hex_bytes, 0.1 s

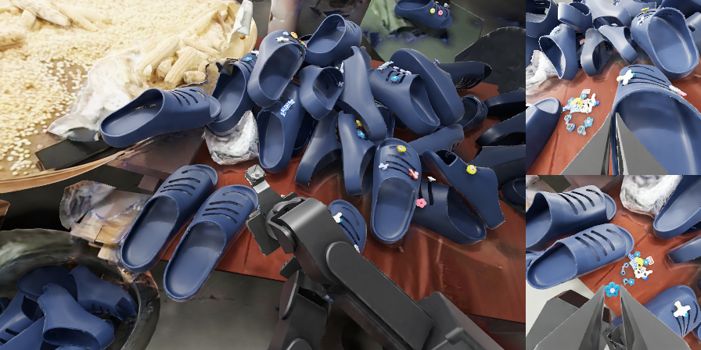R 62 493 198, -24 89 39, 81 -4 59, 22. L 185 570 173, 32 43 85, 89 18 -42, 6. Camera 645, 11 85 52, 99 -12 0

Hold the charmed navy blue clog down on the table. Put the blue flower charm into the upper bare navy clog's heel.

81A6C983B82E8126FDFFF800800800800800800FFF
